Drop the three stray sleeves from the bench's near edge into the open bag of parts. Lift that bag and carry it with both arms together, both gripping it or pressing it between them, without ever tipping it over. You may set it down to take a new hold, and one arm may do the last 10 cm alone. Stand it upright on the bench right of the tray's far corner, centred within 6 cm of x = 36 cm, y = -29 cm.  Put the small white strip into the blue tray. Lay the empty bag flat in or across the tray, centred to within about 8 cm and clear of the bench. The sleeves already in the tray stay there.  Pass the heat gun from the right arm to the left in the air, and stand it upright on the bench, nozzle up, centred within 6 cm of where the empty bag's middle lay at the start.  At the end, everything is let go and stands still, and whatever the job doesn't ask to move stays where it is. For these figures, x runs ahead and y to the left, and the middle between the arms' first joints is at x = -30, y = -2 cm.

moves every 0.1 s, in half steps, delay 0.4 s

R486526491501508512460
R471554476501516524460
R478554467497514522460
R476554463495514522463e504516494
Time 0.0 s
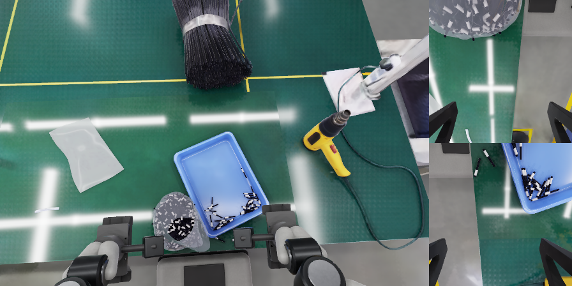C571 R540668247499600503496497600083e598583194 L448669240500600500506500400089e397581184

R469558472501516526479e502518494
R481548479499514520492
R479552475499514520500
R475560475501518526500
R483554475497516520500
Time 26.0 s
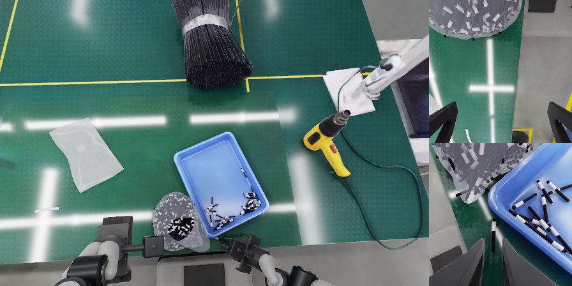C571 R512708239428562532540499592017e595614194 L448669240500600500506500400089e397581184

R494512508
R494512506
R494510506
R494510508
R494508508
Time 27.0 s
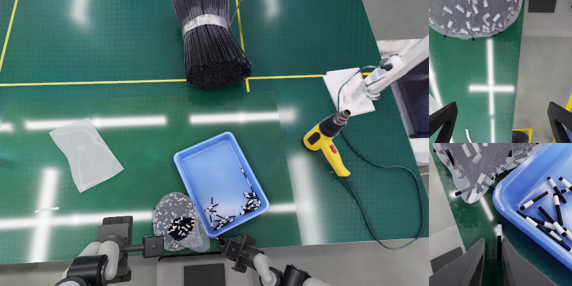C571 R509712239428562531540500592011e593618194 L448669240500600500506500400089e397581184

R500500506
R500500504
hold
hold
hold
R518460495500500500496
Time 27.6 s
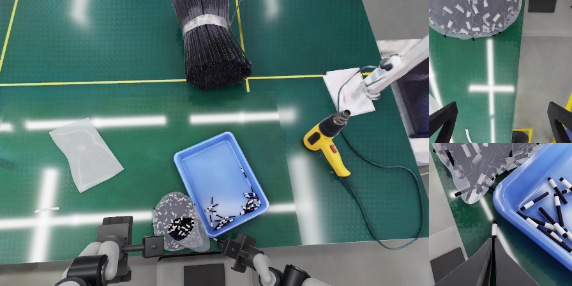C571 R509712239428562532540500592003e593617194 L448669240500600500506500400089e397581184

R535420488
R542392496502494500500
R540390508502492498507
R521388513502490498500
R509388516502490500500
R493392520500490500500
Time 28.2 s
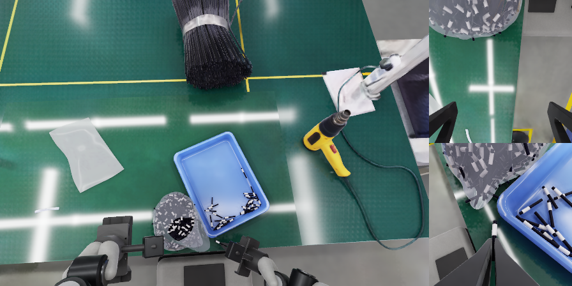C571 R513701238428562531539500592003e596607192 L448669240500600500506500400089e397581184

R481396523500490498500
R455424522502490500500
R439452521502490500500
R431470514500492502500
R425484512500492502500
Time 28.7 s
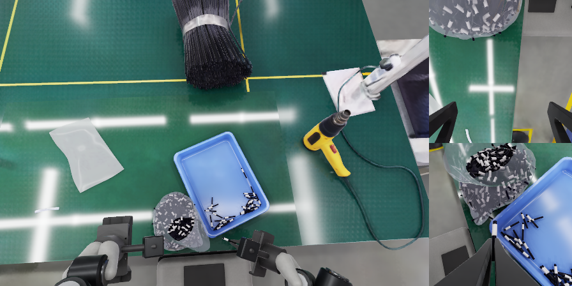C571 R512672242426562525531500595003e600589190 L448669240500600500506500400089e397581184

R421490516502494502500
R425496512502494502500
R452498508
R464502508
R466504508
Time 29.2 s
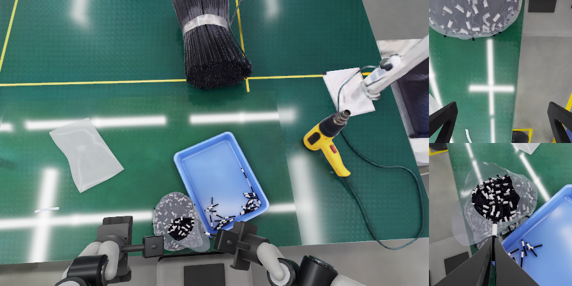C571 R498668246425562521526500596003e597591195 L448669240500600500506500400089e397581184

R464506506
R468504502
R478504503
R482502503
R484502503
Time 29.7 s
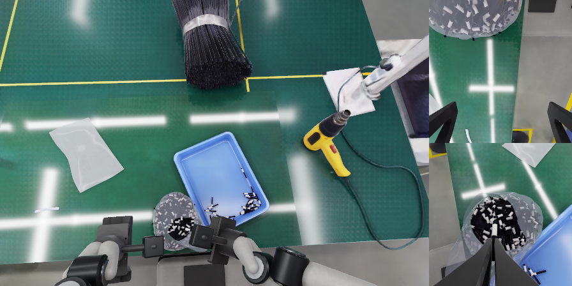C571 R487669248424562520525499597003e593598203 L448669240500600500506500400089e397581184

R486502503
R488502501
R488502501
R488502501
R492502502
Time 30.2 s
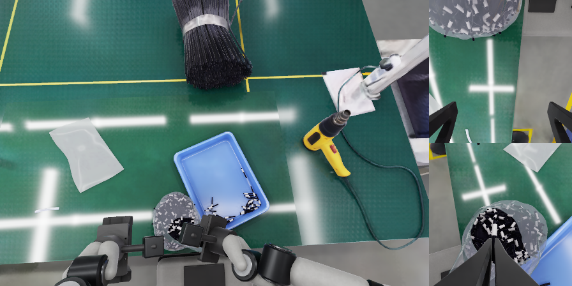C571 R483669249424562520525499597003e590601206 L448669240500600500506500400089e397581184

hold
hold
hold
hold
R500500500500500500515 L513496489510504495460
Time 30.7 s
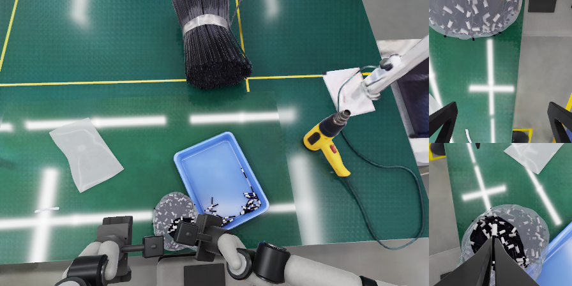C571 R481670249424562520525499597003e589603207 L448669240500600500506500400089e397581183

R500498500500500500515 L527492475521508489460
R500500500500500500510 L534492464523508487460
L530498457519506489475e504460462
R526490503506494504500 L530492465521508489491
R554482505512488507500 L529478481527510489500
R564486507520482507500 L529480485529508489500
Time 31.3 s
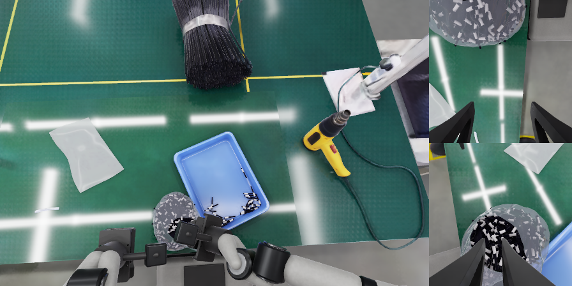C571 R481670249424562520525499597017e590602206 L453668238506599512502512401039e396578179

R550490505524478509500 L537486478525508487500
R540492502525476511500 L539486486527508487500
R538492500525476511500 L541490486525508489500
R542498500526476509540 L545494490525510489500
R540496500526474509540 L552494495527512487500
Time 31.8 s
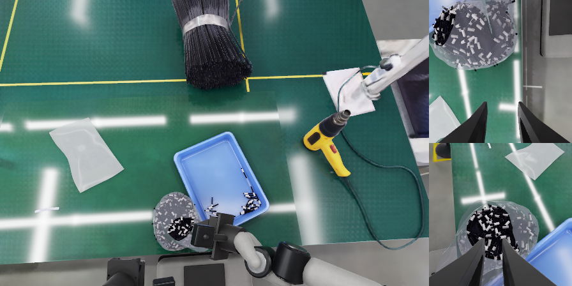C571 R490666250418554518514489598017e594598201 L462666229518594530497531405030e398572172

R538502498523474511540 L552498495527512487500
R538508496523474511540 L555506491521512485500e506528546
R530522494523474511528 L554508499523512485500e505536552
R520530493523474511512 L550510507523510487500
R503534490521474511500 L548512506521510489500
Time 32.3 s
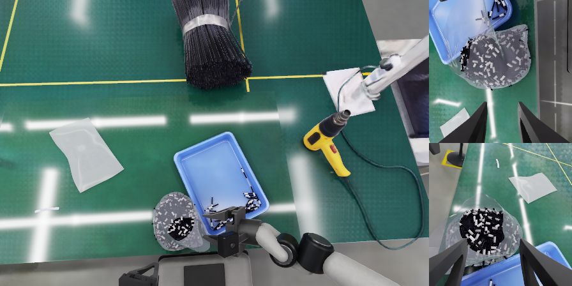C571 R498663252409540510495466594061e596598198 L471665227529583549495552415030e399573174

R493530488518478509500 L538514506516508491500
R491524490516482507500 L532508510516506493500
R494514492508488504500 L520504507510504495500e496538502
R494512494506490504500 L516504507508504496500e492534494
R494514494508490504500 L510508503506502496500
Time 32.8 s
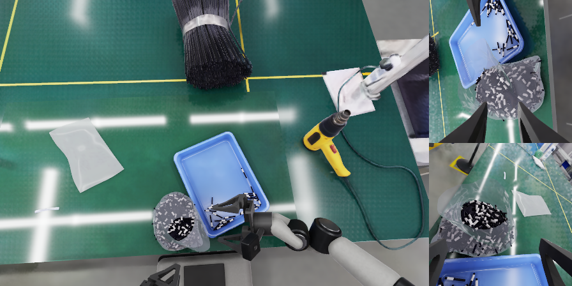C571 R503670252405531498481446582089e594607200 L483667228542568560494568427030e399584183

R494516494508492502500 L510510501504502496500
R495516490506492502500 L510504509506502496500
R494512492506492502500 L516500509508502496500
R494512496506492502500 L516502507508504496500e496532494
R494510494506492502500 L514504505508504496500e495534488
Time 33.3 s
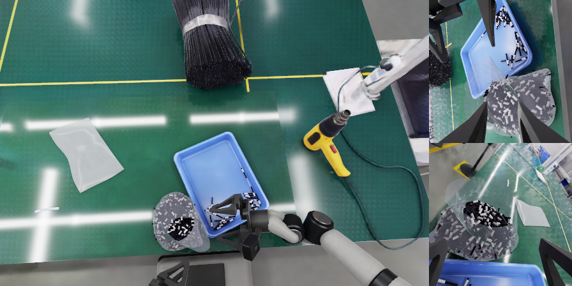C571 R503673251404528494478440577089e591614202 L486669229545563563495572431030e399591185

R496508494504494502500 L504506498
R498504494 L500506494
R498502496
R500502496
R500502496
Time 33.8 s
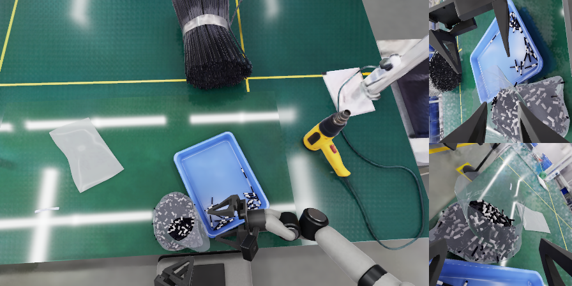C571 R502676251404526491476436573089e589617203 L490669231549558565495577436030e399596185

R500502494
R500502496
hold
hold
hold
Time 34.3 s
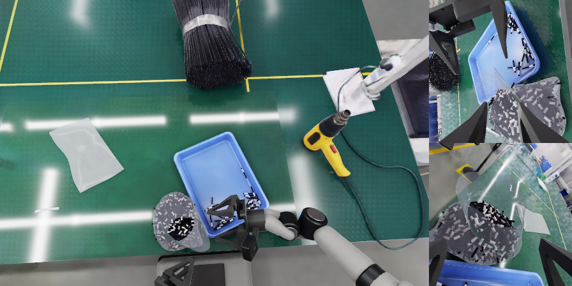C571 R501676251404526490475436573089e589618203 L490669231549558565495577436030e399596185

R480504499 L507508512500500500506
R460508498 L515518523500500500506
R466506498 L513516517
R470504498 L516516509e504534502
R470506498 L515518513e502538498
R466506496 L515516515
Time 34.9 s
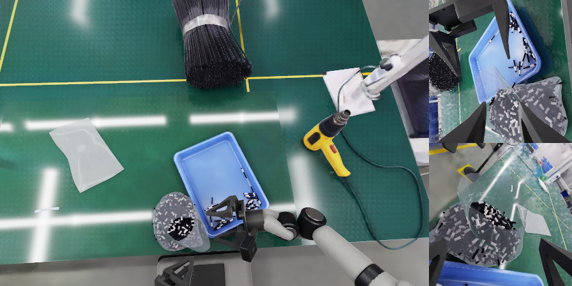C571 R499677251404527490475436573089e588619203 L490670234548557567495578437034e399598185

R476502495 L512510505
R482504497 L508508508
R484504497 L508510508
R482504497 L510510509e502524496
R484504495 L510508507e500524494
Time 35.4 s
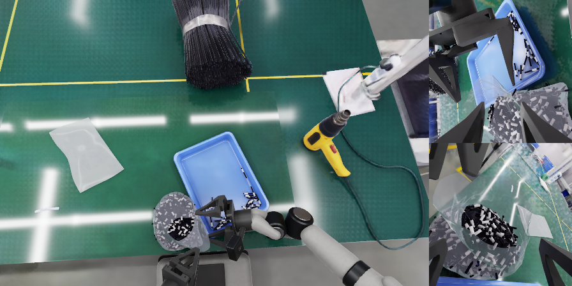C571 R492678251404526490475436572089e586622204 L493673236549558566495577436035e400605187

R484504497 L508508502
R484504497 L508506502
R484504497 L505504510
R488504495 L506504508
R494500498498502500476 L504504502498500500474
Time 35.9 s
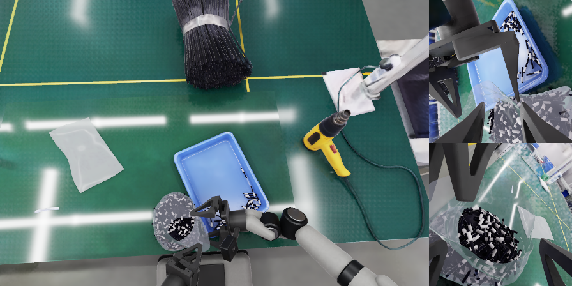C571 R490679251404527490475436572089e584623205 L494676238549558565495576436035e401608187

R496498500498502500476 L504502500498500500474
R498498500498502500481 L504502500498500500486
R498498498500500500481 L502504498498500500489
R496498498500500500481 L502504498498500500489
L502502498498500500489
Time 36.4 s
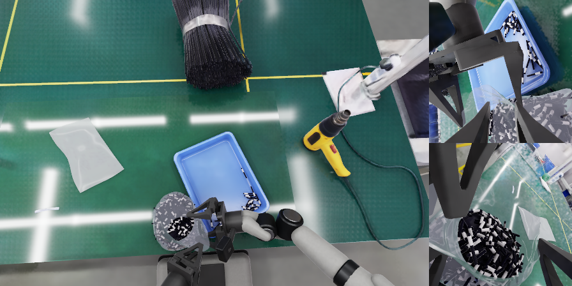C571 R488680250404527490474436573085e584624205 L495675239549557566495577437021e401609187

L502502498
L502504498
L502502498
L502502498
L502502498
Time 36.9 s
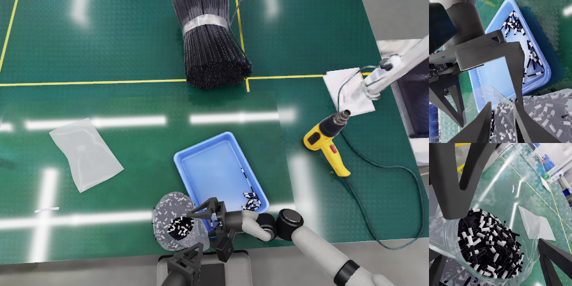C571 R488680250404528491474436573085e585623205 L495676239549557566495577437021e401609187

L502502498
L502502498
L502502498
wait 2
L502502498
L502502498
L502502498
R500464502 L504468500
R504428504 L508432502
R519410519 L523412519
R532408542 L534414538
R546436548504508504490 L546440542504510498490
R553456551504516504490 L552460543504518498490
R540474536502512502490 L539476530504514498490
R540480536502512502490 L538482532504514496490e520486537
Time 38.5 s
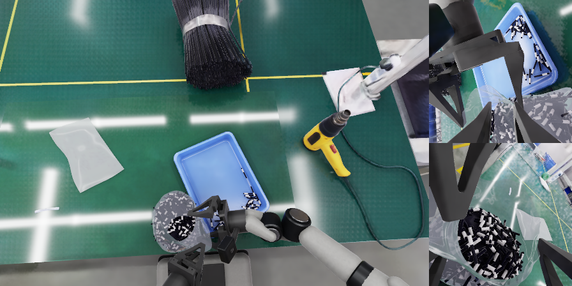C571 R491669252405529490474438574085e588616204 L498664242548560564495575434021e401605189

R550482547504516502490 L546488540504518498490e526486543
R540480542504514504490 L538484538506514498490
R540480542504514506490 L538486536506512498490
R548484547504516506490 L544490540504516498490
R540480540504514506490 L538486534504514498490e522490531
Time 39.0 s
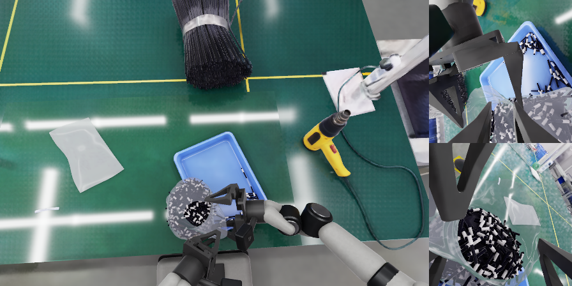C571 R502666261405530502482439577085e592610203 L508661249556560557487575435021e405604197

R538480540504514504490 L536486534504514498490e522488531
R548484547504516504490 L544488542504516498490
R538482540504514504490 L536486536504512498490
R538480540504514504490 L536486534504512498490
R548482549502516504490 L544490540502518498490
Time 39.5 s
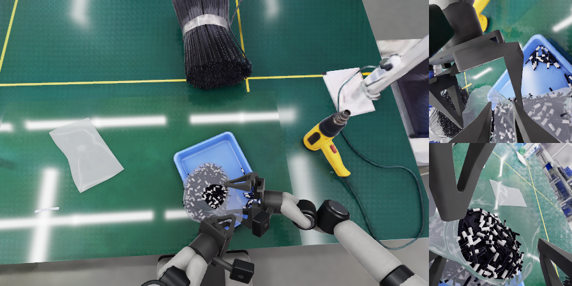C571 R513665270406530514492438578085e593608202 L517661258563559550479575438021e411604205

R540480542504514504490 L536486536504514498490
R538478540506512504490 L536486534504512498490
R548484547504516504490 L544490540502516498490
R540480540504514504490 L536486536502514498490
R538480540506512504490 L534488534502512498490
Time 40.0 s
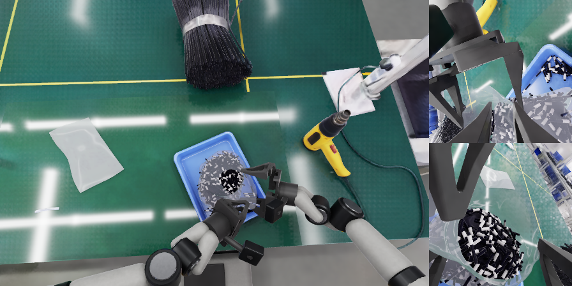C571 R522665279408530525501438579085e594608202 L525660266568559543472575441020e416605210

R548484549504516504490 L542492542502516498490
R538480542504514504490 L536486536504512498490
R538482542506514502490 L534488536504512498490
R545486550504516502490 L542494542502518498490
R538482542504514502490 L536490536504512498490
